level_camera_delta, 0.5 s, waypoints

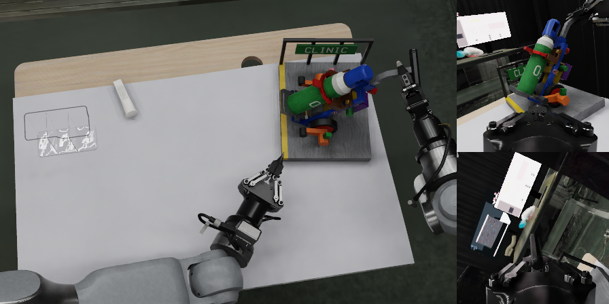R 325 1049 561, -23 12 97, 43 90 -1, 14. L 107 1173 428, 44 22 87, 85 19 -49, 0. Camera 1270, 0 94 35, 100 0 0

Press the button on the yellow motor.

R521501501500501500494 L500500500500500500500
